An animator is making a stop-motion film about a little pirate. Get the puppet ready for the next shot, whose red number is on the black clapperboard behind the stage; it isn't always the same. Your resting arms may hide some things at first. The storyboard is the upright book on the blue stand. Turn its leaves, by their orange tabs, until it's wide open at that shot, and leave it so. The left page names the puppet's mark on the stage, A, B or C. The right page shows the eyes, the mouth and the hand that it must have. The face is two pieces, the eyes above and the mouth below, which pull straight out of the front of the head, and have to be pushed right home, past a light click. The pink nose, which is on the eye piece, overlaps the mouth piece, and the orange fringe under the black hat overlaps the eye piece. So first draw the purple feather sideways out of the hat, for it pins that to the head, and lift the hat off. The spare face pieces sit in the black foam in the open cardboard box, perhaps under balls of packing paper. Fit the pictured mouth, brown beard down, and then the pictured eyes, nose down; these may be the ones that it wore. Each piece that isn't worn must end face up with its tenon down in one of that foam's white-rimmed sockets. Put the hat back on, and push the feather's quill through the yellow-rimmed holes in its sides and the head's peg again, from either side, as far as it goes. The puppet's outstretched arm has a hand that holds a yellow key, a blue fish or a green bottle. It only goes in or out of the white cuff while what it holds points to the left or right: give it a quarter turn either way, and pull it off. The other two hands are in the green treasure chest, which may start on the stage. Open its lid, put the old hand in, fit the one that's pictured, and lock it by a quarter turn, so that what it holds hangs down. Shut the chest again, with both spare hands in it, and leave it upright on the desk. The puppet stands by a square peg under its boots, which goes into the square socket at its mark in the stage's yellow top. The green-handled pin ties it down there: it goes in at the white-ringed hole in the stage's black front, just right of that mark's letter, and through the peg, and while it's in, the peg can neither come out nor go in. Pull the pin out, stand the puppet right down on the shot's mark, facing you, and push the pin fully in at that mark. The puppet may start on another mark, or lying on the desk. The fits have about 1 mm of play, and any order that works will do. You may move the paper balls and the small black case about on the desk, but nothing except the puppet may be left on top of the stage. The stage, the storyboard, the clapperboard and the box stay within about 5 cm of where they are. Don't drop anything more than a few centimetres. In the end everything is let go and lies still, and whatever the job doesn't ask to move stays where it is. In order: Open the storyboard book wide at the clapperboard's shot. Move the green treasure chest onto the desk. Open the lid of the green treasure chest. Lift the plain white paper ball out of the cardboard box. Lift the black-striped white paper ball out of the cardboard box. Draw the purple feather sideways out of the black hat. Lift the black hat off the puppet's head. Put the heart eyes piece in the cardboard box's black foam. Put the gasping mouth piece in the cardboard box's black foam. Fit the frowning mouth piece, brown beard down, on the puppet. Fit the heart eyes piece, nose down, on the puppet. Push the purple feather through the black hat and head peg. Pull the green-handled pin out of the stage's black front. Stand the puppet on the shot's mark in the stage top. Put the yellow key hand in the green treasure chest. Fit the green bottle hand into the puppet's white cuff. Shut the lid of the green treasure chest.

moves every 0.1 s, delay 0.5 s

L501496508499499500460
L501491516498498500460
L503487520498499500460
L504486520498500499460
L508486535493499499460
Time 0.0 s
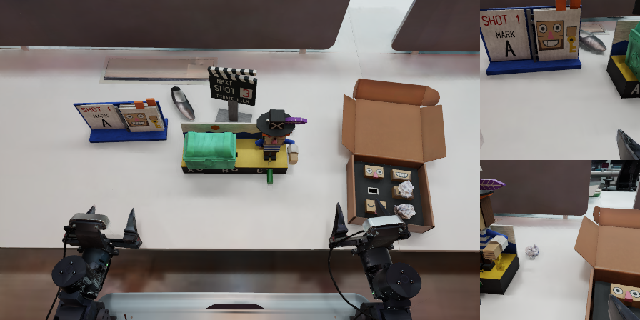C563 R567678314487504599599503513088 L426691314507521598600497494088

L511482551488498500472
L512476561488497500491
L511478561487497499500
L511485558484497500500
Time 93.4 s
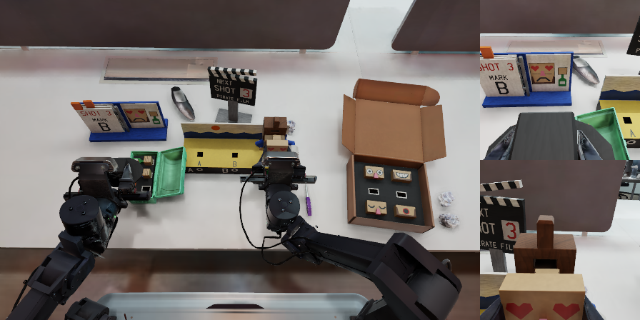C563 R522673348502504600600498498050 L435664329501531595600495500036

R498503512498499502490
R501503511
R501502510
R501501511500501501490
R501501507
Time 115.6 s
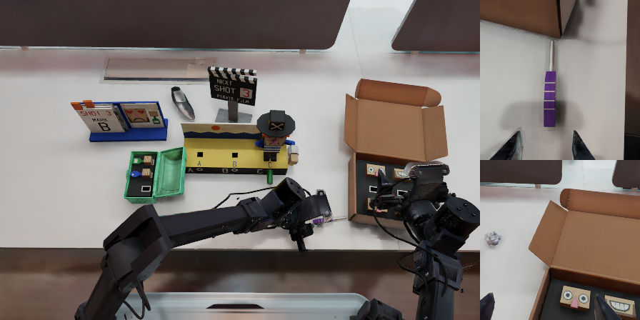C563 R587668329492535593600502507069 L549710312570570514518501402030

hold
hold
L506506501
L511512503500500501500
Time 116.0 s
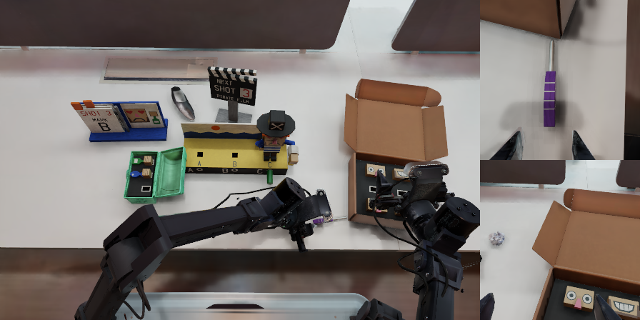C563 R586668329491535593600503509069 L549710312570570514518501402030

L514515503
L514515503499500502500
L514514504
L513515504
L506510502
L501504501
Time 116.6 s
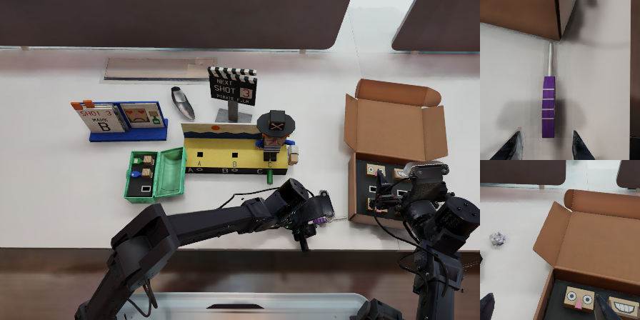C563 R586668329490534593600503509069 L552713313570570513518500402030

L499500502500499501495
L498500502500499501495
L498501501500499501490
L498502501500499501490
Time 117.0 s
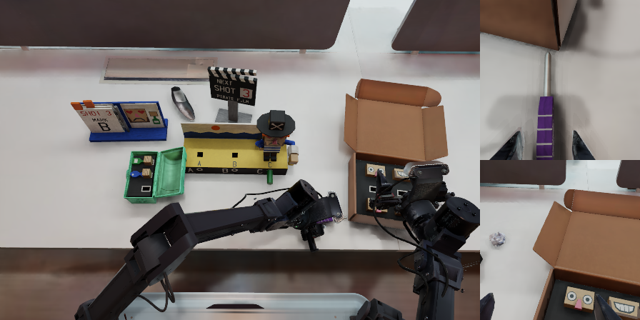C563 R586668329490534593600503509069 L558718314569571512517500401030

L498501502500499501490
L498501501500499501491
L499501501500499501493
L500500501500500500494
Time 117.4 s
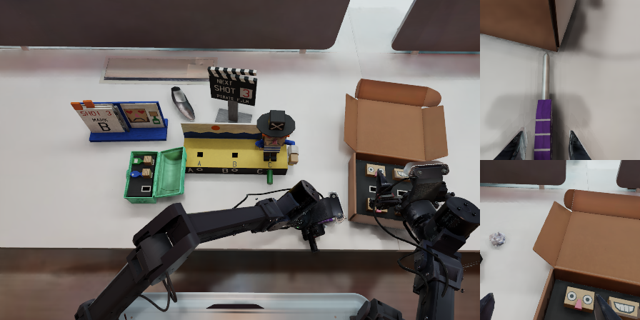C563 R586668329490534593600503509069 L558718314570571512516500401026

L500500500500500500495
L500500500500500500495
L500500500500500500495
L500500500500500500505
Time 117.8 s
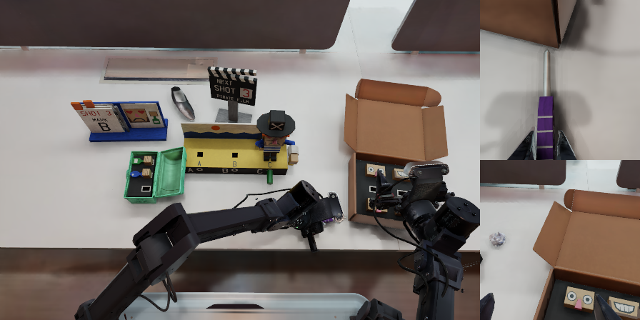C563 R586668329490534593600503509069 L558718314569572512517500401011

hold
hold
hold
L497490499
L494480499
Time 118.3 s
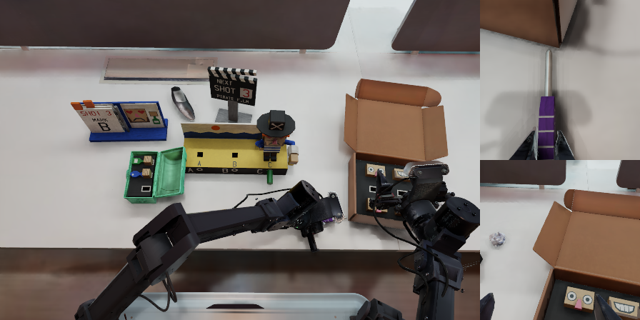C563 R586668329490534593600503509069 L558718314569572512517500402010

L489469500
L488462502502501498500
L479456505504502498500
L471452506504504498500
L464449509505505498500
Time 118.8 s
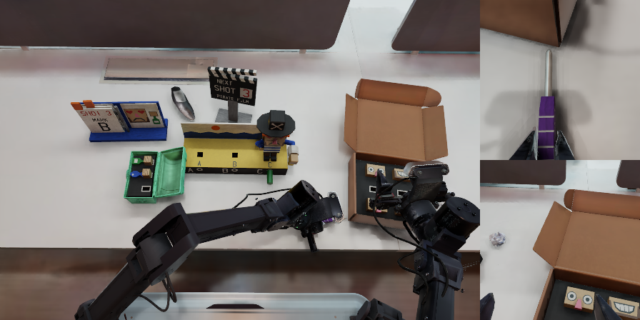C563 R586668329490534593600503509069 L557718314568572512517500402010

L461449512506505497500
L458455515507505498500
L457458517507506498500
L455461520507506498500
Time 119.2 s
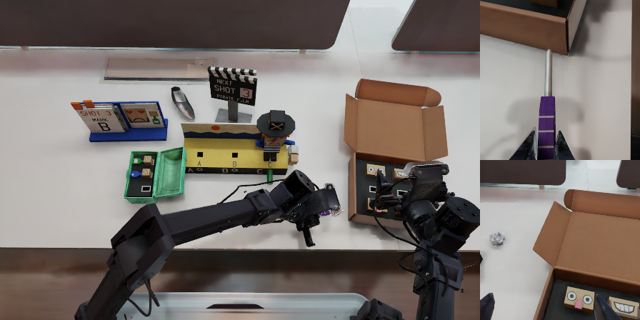C563 R586668329490534593600503509069 L553706315569571514518502402010

L454464521507506497500
L454467524507507497500
L454469525507507497500
L454473528507507497500
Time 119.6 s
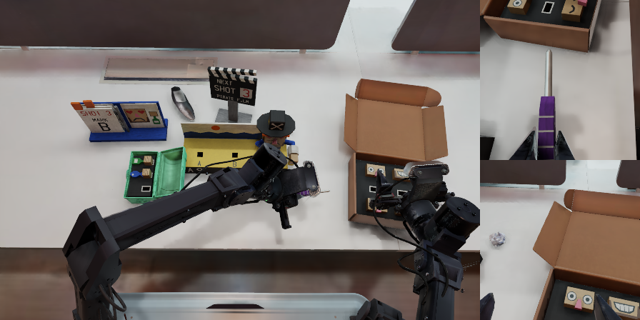C563 R586668329490534593600503509069 L538686321572568516514509401010

L454475529508508497500
L455481532508508497500
L456487534508508497500
L461498533506508497500
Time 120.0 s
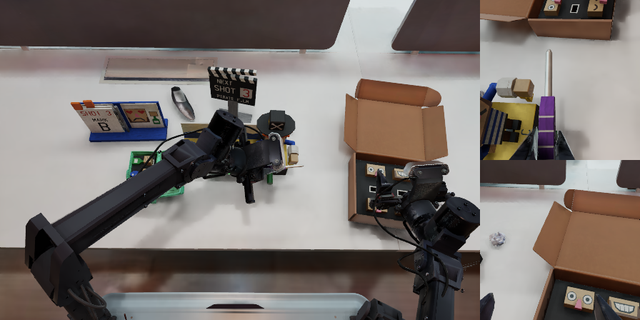C563 R586668329490534593600503509069 L518671333575564519510518402010

L466504531505508496500
L487505522504506497500
L506504514504504498500
L523502503502504498500
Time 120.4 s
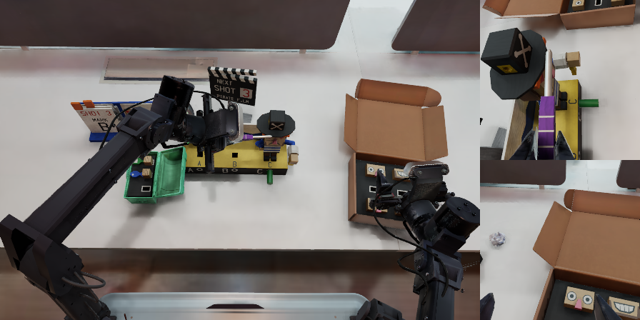C563 R586668329490534593600503509069 L499662347578559521505527404010

L528501498501503498500
L518501498
L507499500
L500499502
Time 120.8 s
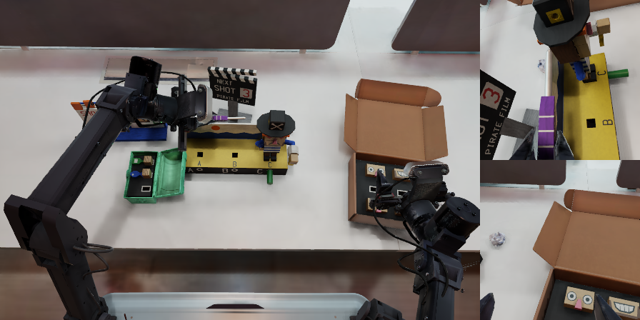C563 R586668329490534593600503509069 L487664360580556521502533405010

hold
hold
hold
hold
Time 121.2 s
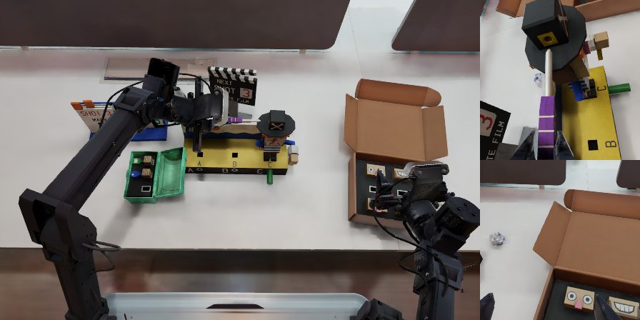C563 R586668329490534593600503509069 L495665359581555519499534406010

hold
hold
L504502500499499503500
L508506500498499506500
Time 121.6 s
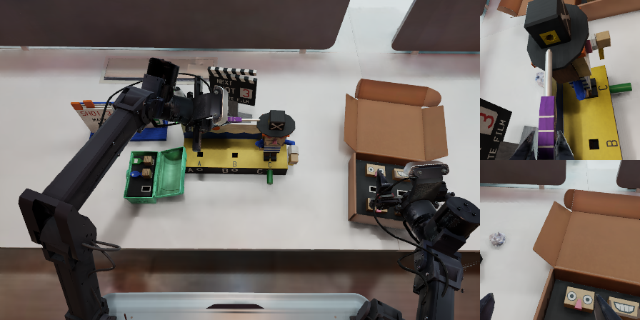C563 R586668329490534593600503509069 L495665360581555519499534406010

L510507499498499506500
L510506498498499504500
L509503499
L508501499
L508501499
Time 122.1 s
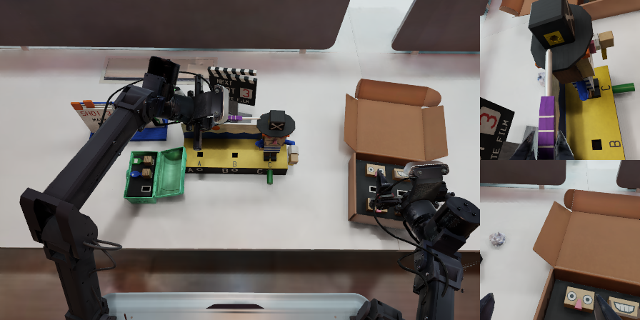C563 R586668329490534593600503509069 L495665360581555520500534406010

L508501500
L508501500
L508501500
L508501500
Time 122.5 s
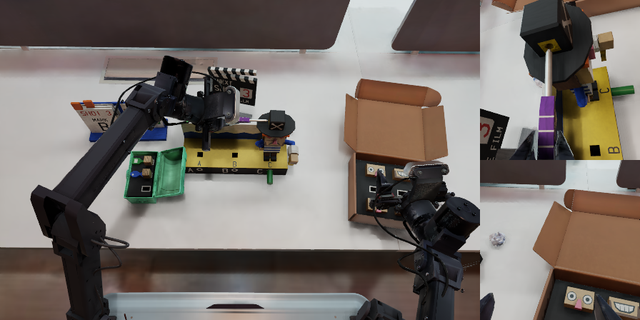C563 R586668329490534593600503509069 L500666360578559519499533405010

L508500499500500500500
L505501500
L502501500
hold
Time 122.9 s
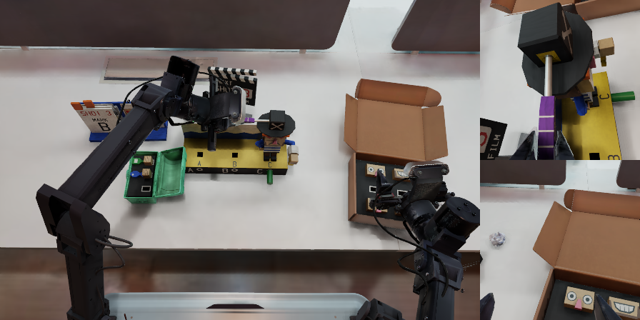C563 R586668329490534593600503509069 L503666360578560519499532405010

hold
hold
L504500500501500500500
L507499501501500499500
